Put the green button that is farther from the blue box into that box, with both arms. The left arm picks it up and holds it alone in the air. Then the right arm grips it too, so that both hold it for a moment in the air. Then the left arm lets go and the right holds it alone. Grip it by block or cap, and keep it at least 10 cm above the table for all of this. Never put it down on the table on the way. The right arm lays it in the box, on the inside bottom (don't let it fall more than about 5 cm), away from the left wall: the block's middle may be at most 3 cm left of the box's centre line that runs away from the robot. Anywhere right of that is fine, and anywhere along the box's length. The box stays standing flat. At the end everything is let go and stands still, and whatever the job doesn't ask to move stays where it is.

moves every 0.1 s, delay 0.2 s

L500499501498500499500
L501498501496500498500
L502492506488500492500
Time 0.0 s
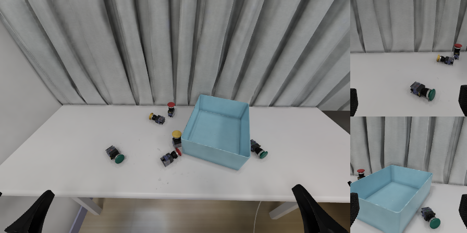C542 R571562275492502600600497508101 L431570276505515599600499495101

L504485510481499487500
L507478519475497482467
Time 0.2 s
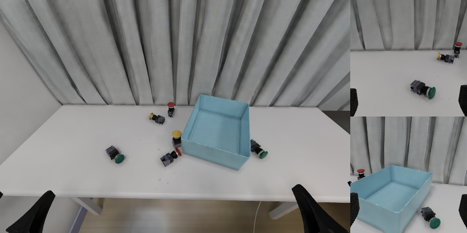C542 R571562275492502600600497508101 L431571277505518598600498495101

L510478526471495480467
L513484535468492480480
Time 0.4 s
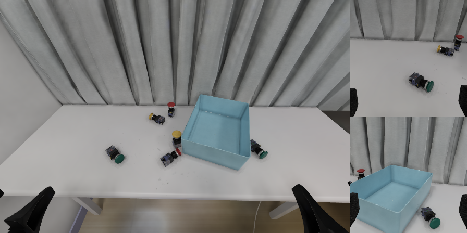C542 R571562275492502600600497508101 L431569278505529595600491498094

L514490541467489482500
L515499546467486486500
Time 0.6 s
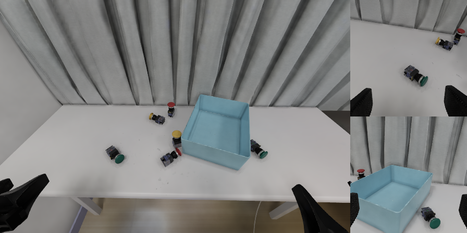C542 R571562275492502600600497508101 L432567281505541591599484501071

L514506549468485489500
L517517550469482492500
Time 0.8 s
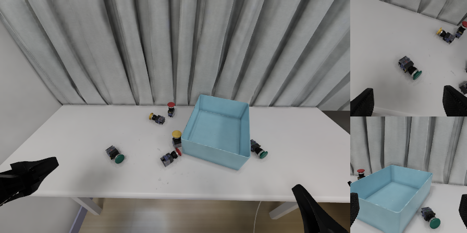C542 R571562275492502600600497508101 L435565289506561579595472515068

L518524550469481495500
L520535547470478498500
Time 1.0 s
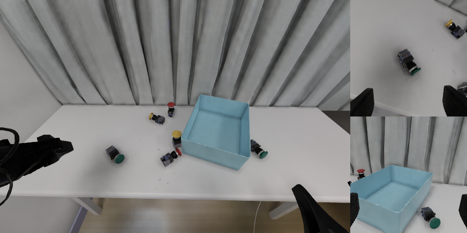C542 R571562275492502600600497508101 L438567297503574567591470529068

L520541544471477501500
L519549536473477505500
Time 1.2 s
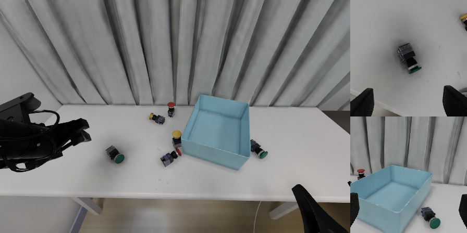C542 R571562275492502600600497508101 L441572307499585552586474544068

L517553530475477507500
L511539516481482508500
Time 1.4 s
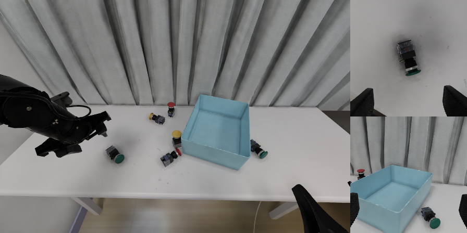C542 R571562275492502600600497508101 L445579313495591541582480554068

L505522505487487507500
L499500496493493506500
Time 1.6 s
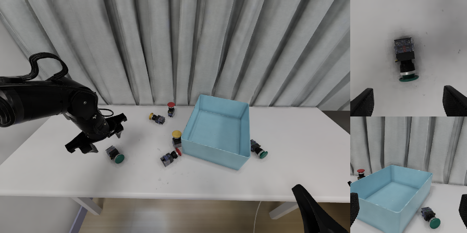C542 R571562275492502600600497508101 L450593322487596524573493568068

L495487492496496505500
L493482490498498504500
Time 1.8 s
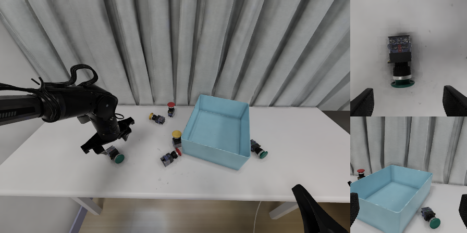C542 R571562275492502600600497508101 L452599324484597517568498573068

L493481489498499504500
L493481489498499504500
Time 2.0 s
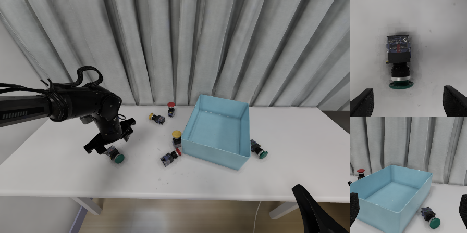C542 R571562275492502600600497508101 L452600325483597516567499574068

L493481489498499504500
L494483490499499503500
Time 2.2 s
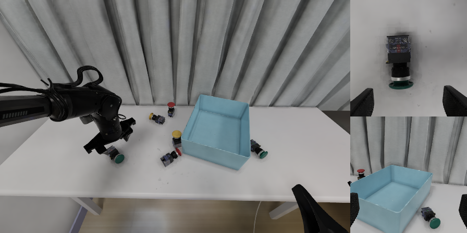C542 R571562275492502600600497508101 L452600324483597516567500574068

L495487492
L497493494
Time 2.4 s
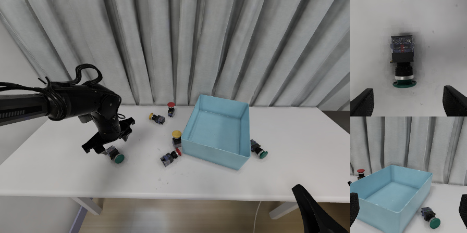C542 R571562275492502600600497508101 L451599324482597515567501574068

L498499496
L499501498
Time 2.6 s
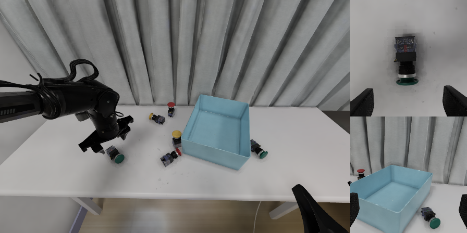C542 R571562275492502600600497508101 L451595323481597516567501574068

hold
hold
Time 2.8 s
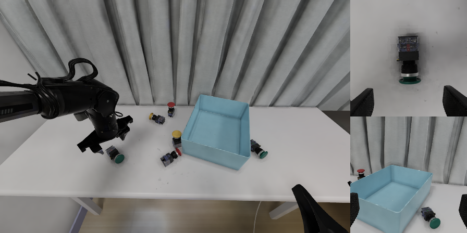C542 R571562275492502600600497508101 L450595322480597515567502574068

L496506504499500500485
L492510509500500500485
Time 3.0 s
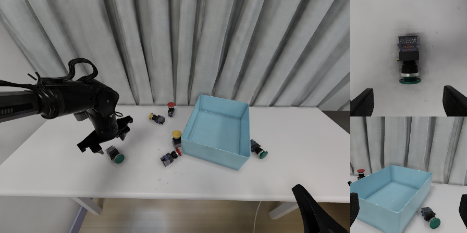C542 R571562275492502600600497508101 L450595322480597515567502574068

L481525521500499500492
L472538532
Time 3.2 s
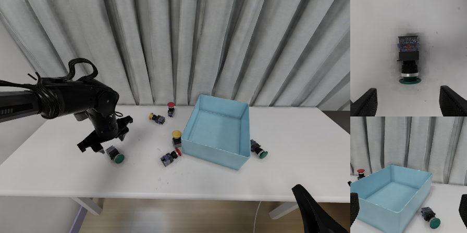C542 R571562275492502600600497508101 L450595322480597515567502575058

L472547531
L478549524501500500500
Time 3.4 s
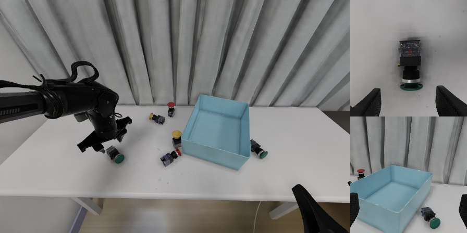C542 R571562275492502600600497508101 L447599325479597513566504575054

L488542514
L495536507
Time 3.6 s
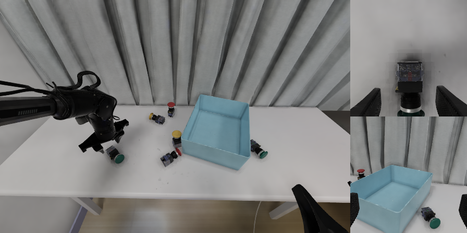C542 R571562275492502600600497508101 L442607329479597512565504576054

L498525502
L498517500
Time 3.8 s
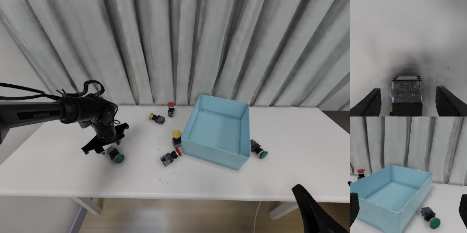C542 R571562275492502600600497508101 L441613331479597513565504576054

L498510500
L498506500
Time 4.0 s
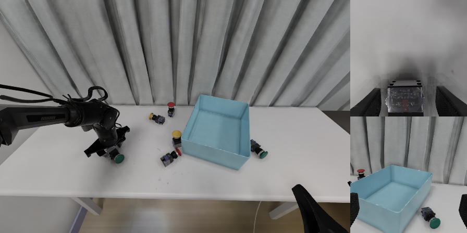C542 R571562275492502600600497508101 L441617331479597513566504575054

L498505500
L498505499
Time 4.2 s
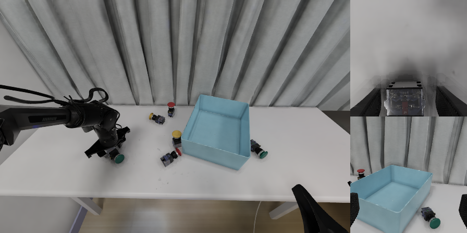C542 R571562275492502600600497508101 L441617331479597514566504575054

L498505499
L498505499
L498504500500500499460
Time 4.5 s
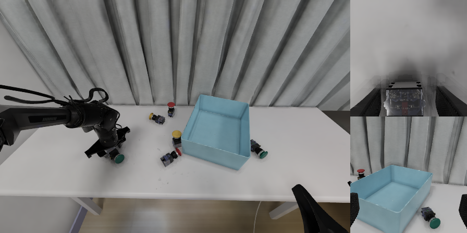C542 R571562275492502600600497508101 L441618331479597514566504575054

L499502500500500499460
L499501500500500499460
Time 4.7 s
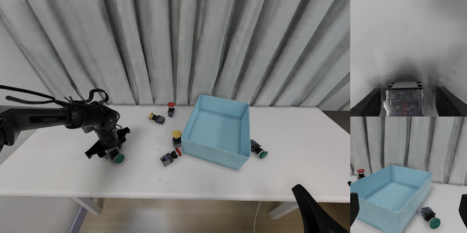C542 R571562275492502600600497508101 L441618331479597514566503575054

L500501500500500499466
L500501500500500500466
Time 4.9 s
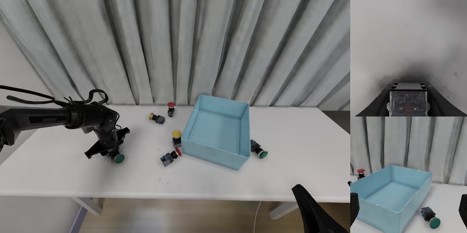C542 R571562275492502600600497508101 L441618331479597514566503575034

L500501500500500500466
hold
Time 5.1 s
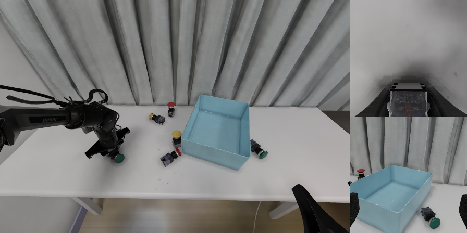C542 R571562275492502600600497508101 L441618331479597514566503575034

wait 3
R499500501498500502500 L500494500
R499501501496500504500 L500488500
R495502504487499514500 L509470494497500495490
R490503507478497523500 L518453488496500491490
R481502510471496532500 L542445474492501479490
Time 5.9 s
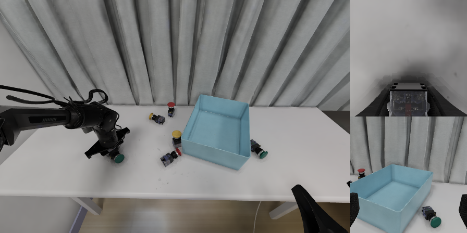C542 R571563275492502600600498508101 L441618331479597514566503575034

R474502511467496537500 L561447464490503470490
R466501511464496539465 L577456458489505461490
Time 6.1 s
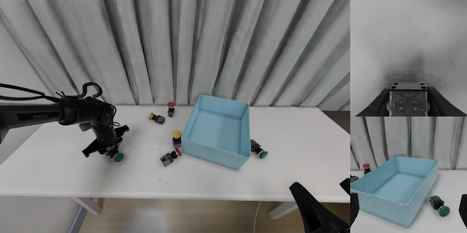C542 R570564276489515598599514509101 L443612329485598510566502575034

R461499511463496539465 L584462457489505457490
R454496511463495539479 L584461460491505455490
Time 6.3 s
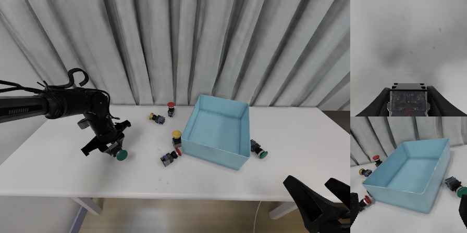C542 R565564278482529594593535507094 L452604324502600506566495575034

R449493511463494539500 L583455464493503454490
R445487513463494539500 L579444473497501452490
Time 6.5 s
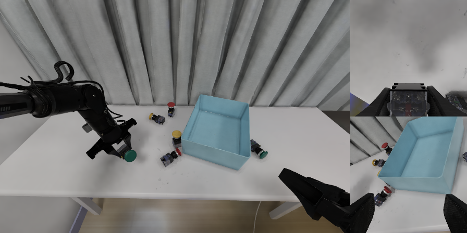C542 R559563279473543586584555499068 L464600317524597500565484574034

R442483513464493539500 L576434479500500451490
R440478514464493539500 L568424487503497450490
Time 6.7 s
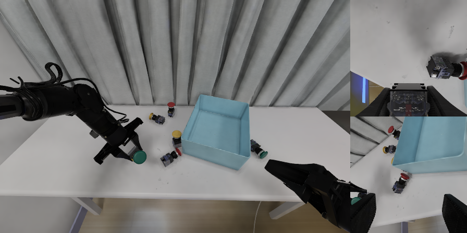C542 R551562281461552576570570489067 L475594312545589497561472574034

R437474514464491540500 L561417492504495450490
R436468515465490541500 L549411500507492451490
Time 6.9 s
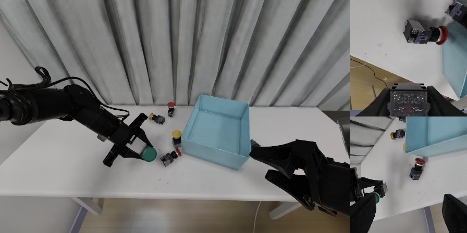C542 R544559285449556565556579476067 L486586309564577498552458575034

R435464516465489542500 L539407505508490451490
R439458517467488543500 L527421506507491460490
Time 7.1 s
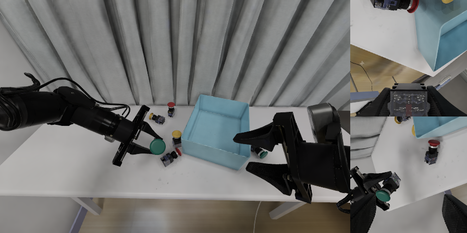C542 R538557289440556557544583465067 L492579309577564502542448575034

R442454517469487544500 L517435505505493469490
R455457508477487536500 L512454501503497479490
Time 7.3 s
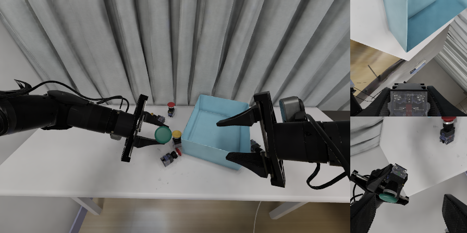C542 R527553296426551544524581446067 L499566310590543511521436574034

R466460500485488529500 L510465498501500484490
R478466489493489520500 L509471497501502487490
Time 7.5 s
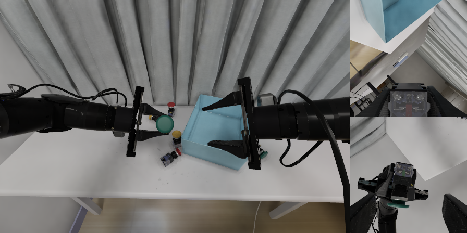C542 R522551301419545537513576437067 L500561312593534516512433573034

R484469482497490515500 L509473496501502488490
R487471479499490513500 L509473496500502489490
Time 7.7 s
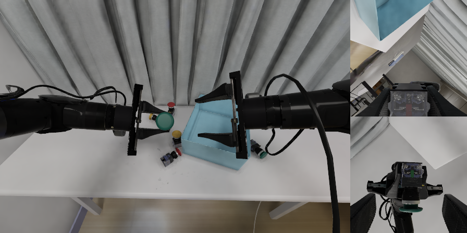C542 R517549306413537532504570429067 L500559312593530518508432572034

R487471478500490512500 L509473496500502489490
R487471478500490512500 L508476496500503489490
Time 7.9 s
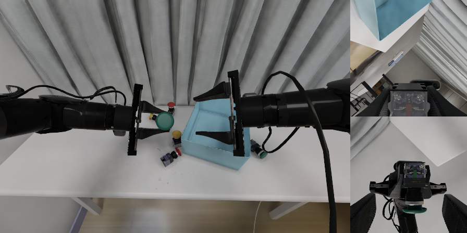C542 R516549306412536532502569428067 L500559312594530518508431572034

R488471478500491512500 L507479496500502491490
R489474479500491510500 L505485498501502494490
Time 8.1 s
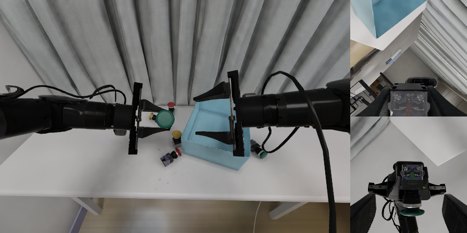C542 R516548306412536531502569427067 L501557312594527518506431573034

R491479481501492508500 L503492500501501497490
R494486484500493505500 L501496500
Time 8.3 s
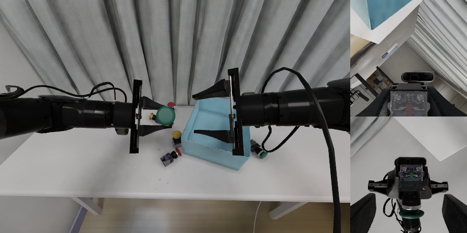C542 R515546305410532530500569427067 L502554311596523517503432573034

R496492488500495503500
R498497493500497501500
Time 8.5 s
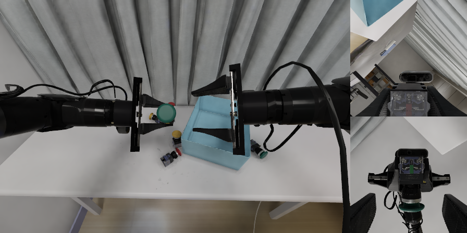C542 R514543303408529528500569428067 L503553311596521517503431572034

R499499497
hold
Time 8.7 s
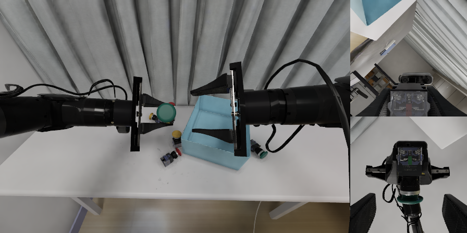C542 R513542302407527525501569428067 L503553311596521517502431572034

hold
hold
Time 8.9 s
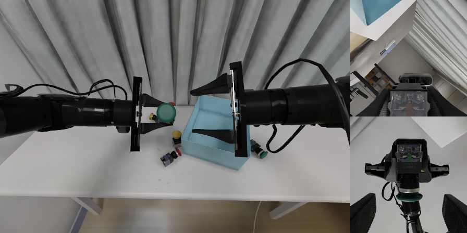C542 R513541301407527525501569428067 L503553311596521517503431572034

R489502502500497503486
R479503504501495505486
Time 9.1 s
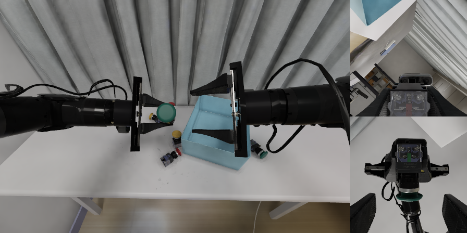C542 R513541301407527524501569428067 L503553311596521517503431572034

R467506507501494506493
R461509509501494506500
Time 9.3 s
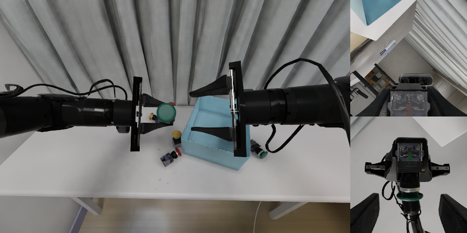C542 R513541301407526524501569428060 L503553311596521517503431572034

R470509509501497503500
R481507508
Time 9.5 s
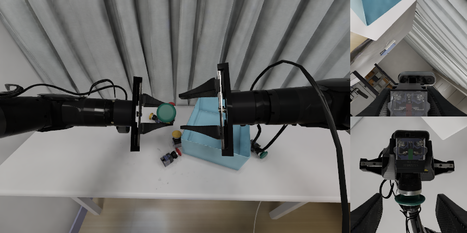C542 R506542302404522519502570428053 L503553311596521517503431572034

R493504506
R498503505
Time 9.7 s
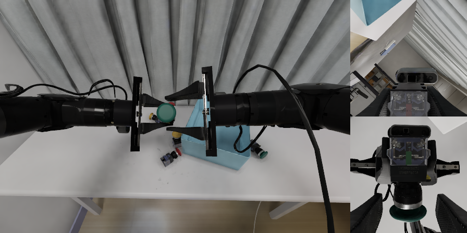C542 R500543302403520516502570429053 L503553311596521517503431572034

R500502504
R500502503
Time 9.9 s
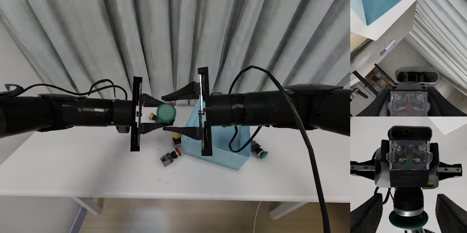C542 R499543303403520516502570429053 L503553311596521517503431572034

R500502503500501500460
R500503503500501500460
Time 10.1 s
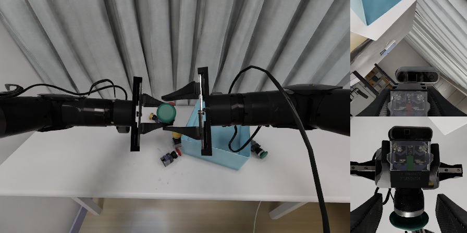C542 R499543303403519517502570429053 L503553311596521517503431572034

R500502503500501500462
R500502502500501499466
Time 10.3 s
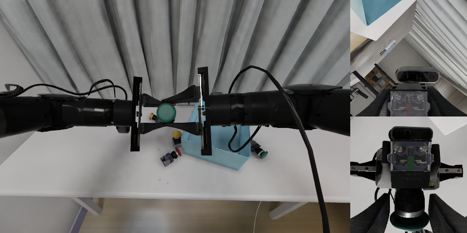C542 R499543303403519517502570429037 L503553311596521517502431572034

R501502502500501499466
R501502502500501500466
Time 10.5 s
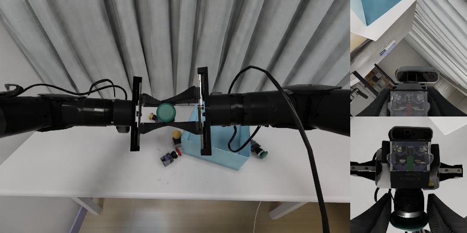C542 R499543303403519517502570429035 L503553311596521517502431572034

R500502502
R500502502
R501502502
R501502501
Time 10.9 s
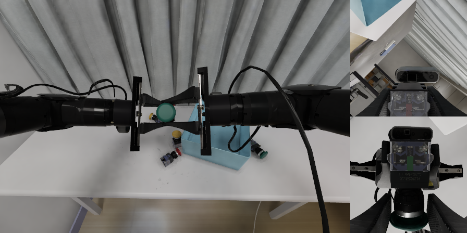C542 R499544303403519517502571429035 L502553311596521517502430572034

R501502501
R501501501
hold
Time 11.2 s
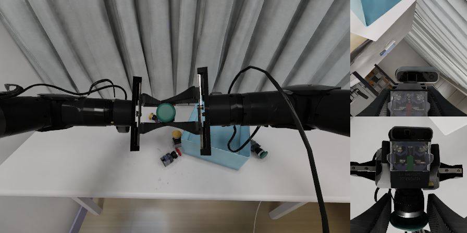C542 R499544303403519517502571429035 L502553311596521517502430572034

hold
hold
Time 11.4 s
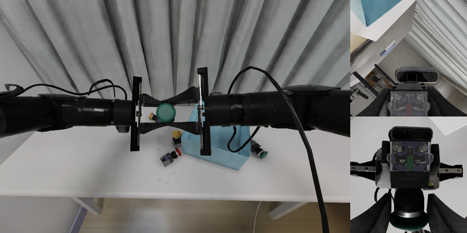C542 R499544303403519517502571429035 L502553311596521517503430572034

hold
R501501501500500499514
R501501501500500499514
R500500501500500500512
R500498497
